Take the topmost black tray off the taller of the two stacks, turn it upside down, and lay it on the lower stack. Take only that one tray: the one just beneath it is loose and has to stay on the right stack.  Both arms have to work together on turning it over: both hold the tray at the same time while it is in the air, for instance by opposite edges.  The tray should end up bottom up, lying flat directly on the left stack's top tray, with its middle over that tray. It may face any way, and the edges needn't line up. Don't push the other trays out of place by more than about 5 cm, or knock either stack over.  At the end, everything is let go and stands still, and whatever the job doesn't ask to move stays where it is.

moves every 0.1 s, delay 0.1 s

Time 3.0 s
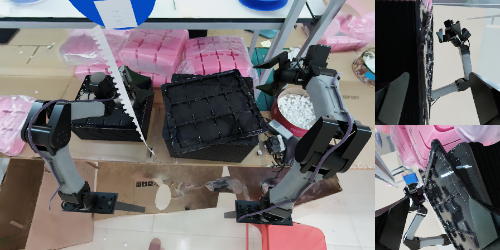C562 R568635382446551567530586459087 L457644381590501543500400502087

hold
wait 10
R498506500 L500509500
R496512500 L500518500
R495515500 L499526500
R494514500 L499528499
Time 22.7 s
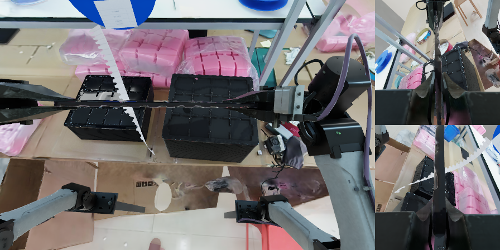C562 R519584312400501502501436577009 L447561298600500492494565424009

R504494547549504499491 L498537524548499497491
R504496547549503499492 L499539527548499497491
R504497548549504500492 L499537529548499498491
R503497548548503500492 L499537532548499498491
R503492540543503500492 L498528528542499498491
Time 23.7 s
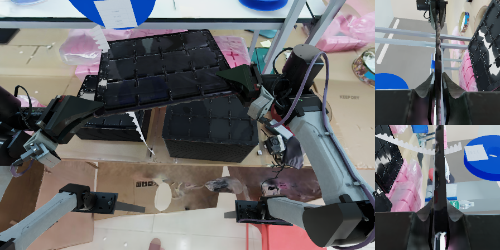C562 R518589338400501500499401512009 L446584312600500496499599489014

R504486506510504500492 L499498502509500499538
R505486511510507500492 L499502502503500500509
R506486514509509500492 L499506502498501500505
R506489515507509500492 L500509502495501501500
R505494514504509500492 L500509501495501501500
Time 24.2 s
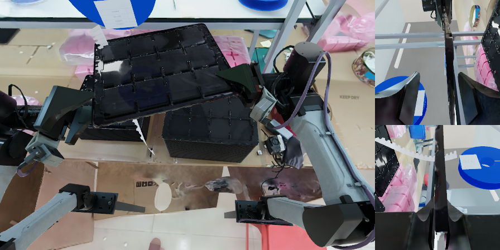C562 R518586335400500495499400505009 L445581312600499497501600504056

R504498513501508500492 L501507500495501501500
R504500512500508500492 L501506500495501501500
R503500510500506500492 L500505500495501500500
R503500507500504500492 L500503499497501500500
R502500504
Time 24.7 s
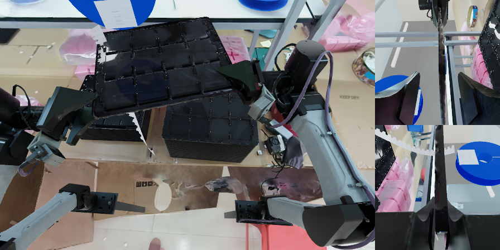C562 R518585338400500501500400502009 L445583313600500497500600501056

R502500502 L500498498
L500498499
L500498499
L500498499
hold
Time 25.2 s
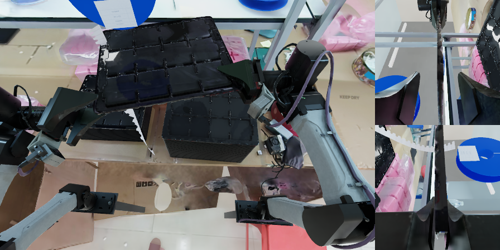C562 R519585339400501503500400503009 L445584313600500496500600499056

hold
hold
hold
hold
hold
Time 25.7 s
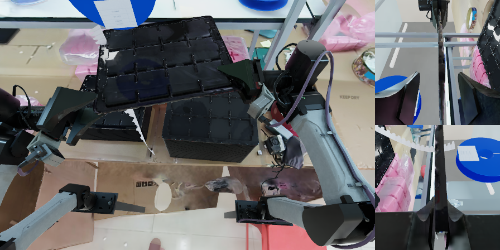C562 R519585339400500503500400502009 L445583313600500496500600500056

hold
hold
L483499517500489500517
L466498534500479500517
L447494545500470500511
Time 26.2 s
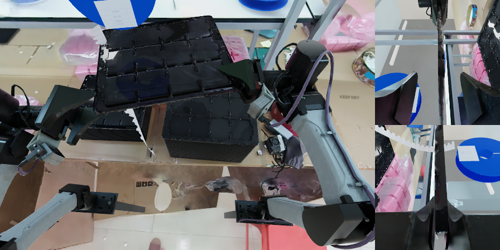C562 R519585339400500503500400502009 L442583316600500502500600500067

L440490545499467500500
R489505502 L436485538500467500500
R478509504500501500492 L435482532500468500500
R457520507500503500492 L439484526499470500500
R440530509499504500492 L442486521498472499500
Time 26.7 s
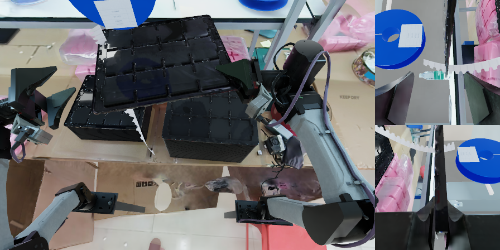C562 R516586339400500502500400501009 L417580331590499545499600502073

R429540512498508500492 L457489514498479499500
R427543517499512500492 L467492509498484499500
R427541518501515500492 L482495505498491499500
R428536518503517501492 L490496504498494499500
R428533517505518502492 L496497503499496499500
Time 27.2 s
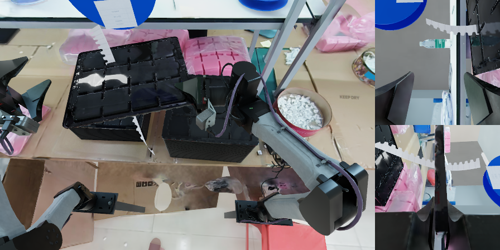C562 R485603339400504502497400507009 L403577336578500563500600501073

R428531515505519503492 L497496503499497500500
R430532513506521503492 L497496503499497500500
R431528512506522504492 L497496503
R434523512508524506492 L498498502
R435516512510525508492 L498500501
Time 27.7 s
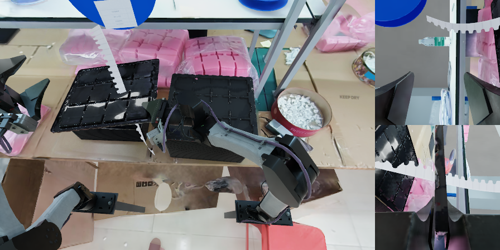C562 R454628340402512517490401510009 L402576336576500565501600500073

R440516510510527509492
R444518507510527510492
R451525505509527510492
R456531503508527510492
R465538503508526510492
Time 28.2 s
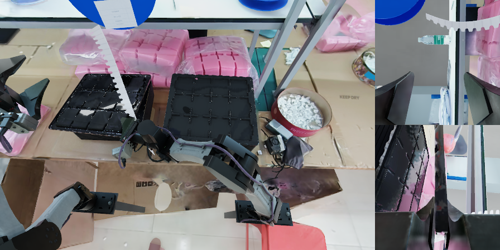C562 R427652339410514540488401507009 L402576336575500566500600499073

R470542501507525511492
R480539501506521511492
R487536500506517510492
R497531502503513506492
R502529502502510503492
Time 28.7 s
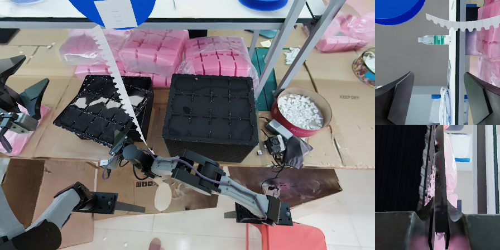C562 R414673337419505558496400503009 L402576336575500566500600499073

R506521502501508500492
R507517502501507499492
R506514501501506498492
R506513501500506497492
R505513500500505497492
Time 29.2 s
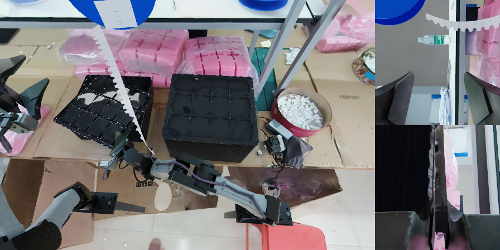C562 R414676338420501561501400502009 L402576336575500566500600499073

R505513500500505497492
R504512500501504497492
R504511500501503497492
R503510500500502496492
R502509501500502496492
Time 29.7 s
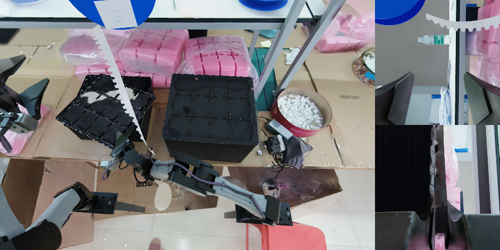C562 R415677338423500564502400502009 L402576336575500566500600499073

R501508500500501496492
R501508500500500496492
R501508501500500496492
R501508501500500496492
R501508501499500497492
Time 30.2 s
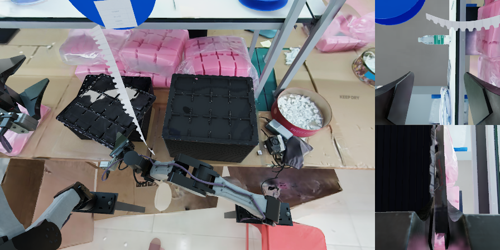C562 R415677337423499564501400501009 L402576336575500566500600499073

R501508501499500497492
R501508501499500497492
R501508501499500497492
R501508501499500497492
R501507501
R501506501
R501506501
R501506500
R501506500
R501506500
R501506500499500498528
R501505500499500498528
R500503500499499500521
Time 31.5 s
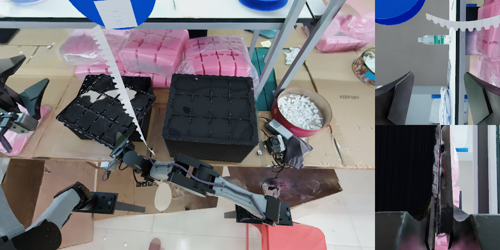C562 R415680338424503565496400500025 L402576336575500566500600499073

R499492500499499505500
R499492499499499506500
R499492500499499506500
R499492500499499506500
R506491494499499506530
R513490488500499505530
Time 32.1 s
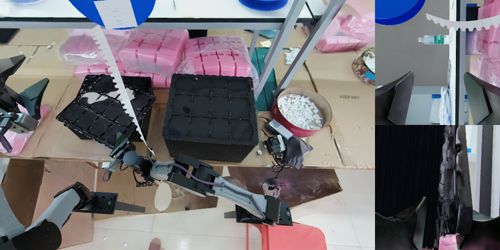C562 R415682337424506565494400501042 L402576336575500566500600500073

R521483479501499505518
R524470473501499506500
R522465471501499507500
R517460473502500509500
R505457479503499511500
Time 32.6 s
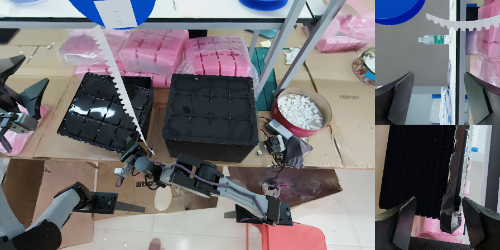C562 R428689332425512565488401504067 L402576336575500566500600500073

R496454485504499512500
R490450490504499513500
R488448492504499513500
R488448491504499513500
R488448492504499513500
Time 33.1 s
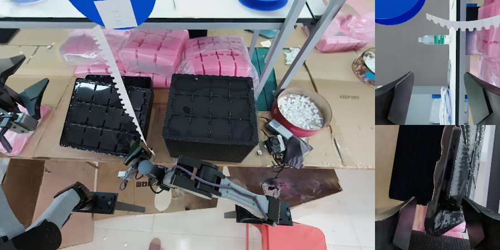C562 R431690330425514565487401505067 L402576336575500566500600500073

R488450492504499512500
R490459494504498511500
R493475497503499507500
R497489500502499503500
R498495502
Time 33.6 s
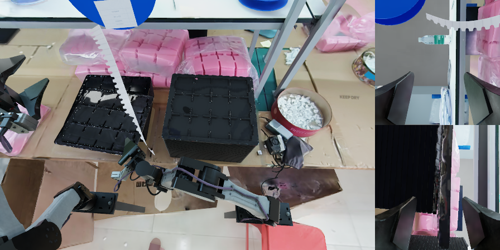C562 R428679327424504565497400502067 L402576336575500566500600500073

R498496502
R498496502
R499497502
R499498501
hold
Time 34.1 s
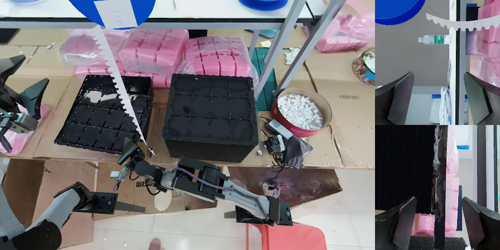C562 R428678327424503565498400502067 L402576336575500566500600500073

hold
R499500500500500500460
R499500500500500500460
R500500500500500500460
R501502500500500500472
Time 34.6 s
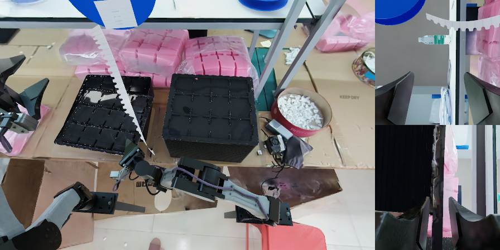C562 R428677327424502565498400501024 L402576336575500566500600500073

R501502500500500500479
R500503500500500499491
R500503500500500499491
R500504500500500499492
R500498504500502499492
R499492508500503499492
R497493520500506499492
R497495530499508498492
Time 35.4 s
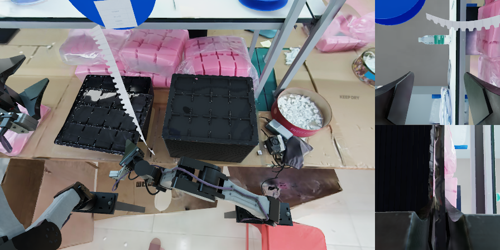C562 R427676328424501565499400501009 L402576336575500566500600500073

R500504533499509498492
R504516531499510498492
R507525522499509497492
R507532512498506495492
R506530506498504495540
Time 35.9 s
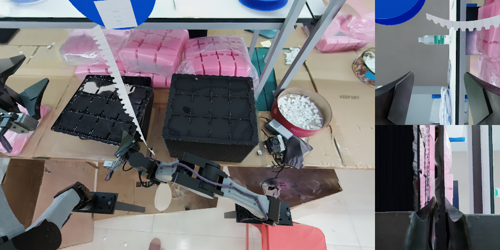C562 R425671336428499569502400500009 L402576336575500566500600500073

R506522506499504497540
R506519506499504498540
R505519506499503498520
R505518504499503498515
R505515503499502498505
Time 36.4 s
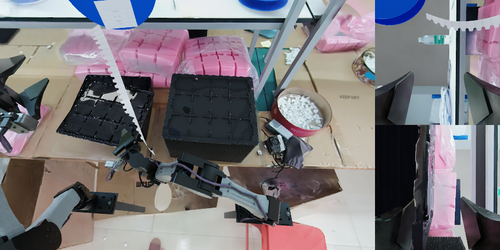C562 R425674336429501571500400501064 L402576336575500566500600500073

R504510503
R502504503
R501501502
hold
hold
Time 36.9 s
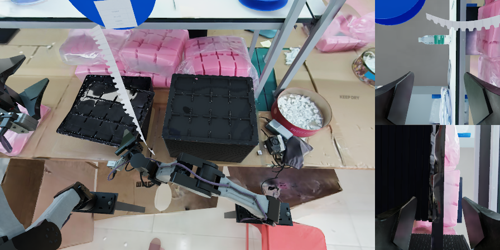C562 R426677337431502572498400501066 L402576336575500566500600500073

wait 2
R506500494
R513500488
R524500479
R531494472
R532477468501500503500
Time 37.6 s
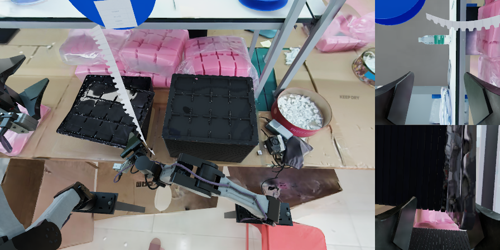C562 R432684335431506573494400503066 L402576336575500566500600500073

R530465464502499506500
R524467466502499506500
R521470471502499506500
R512470482502499507500
R506470489502500507500
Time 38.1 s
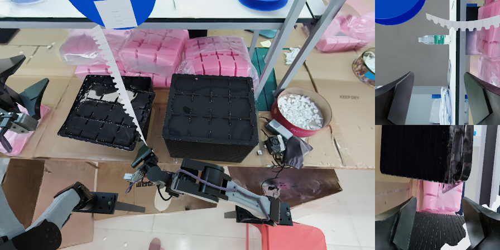C562 R444684325431507572492400503067 L402576336575500566500600500073

R500470493501499506500
R499473493501499505500
R498474492501499505500
R499477492501499504500
R498479493501499504500
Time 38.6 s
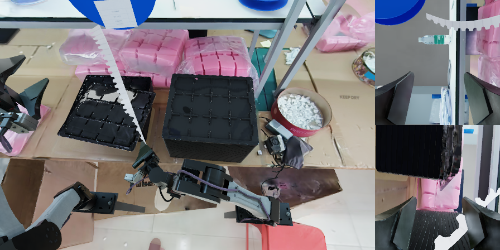C562 R445681324432505573495400502067 L402576336575500566500600500073

R498485495500499503500
R500494498
R501502500
R501505500
R500504500
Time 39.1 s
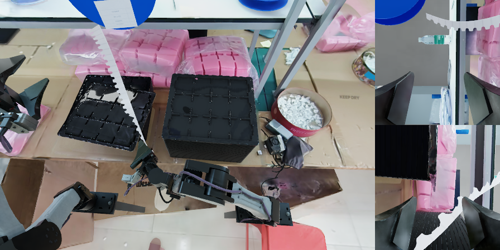C562 R445676323431502572498400501067 L402576336575500566500600500073

R500504500
R500503500
R500503500
R500503500
R500503500
R500503500
R500503500
R500503500
R500503500
R500503500
R500503500
R500503500
R500503500
R500503500
R500503500
R500502500
R500503500
R500503500
R500502500
R500502500
R500502500
hold
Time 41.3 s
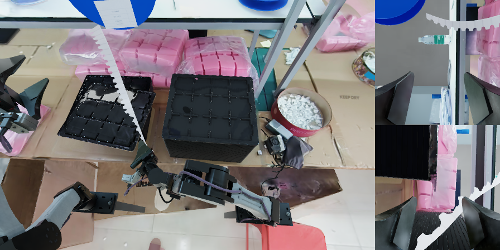C562 R445676323431502572499400501067 L402576336575500566500600500073

hold
hold
hold
hold
hold
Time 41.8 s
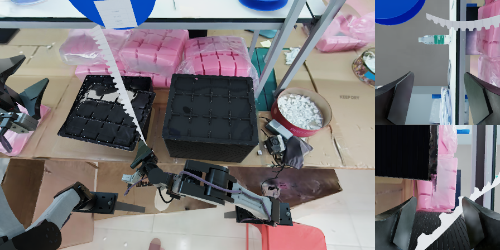C562 R445676323431502572498400501067 L402576336575500566500600500073

done
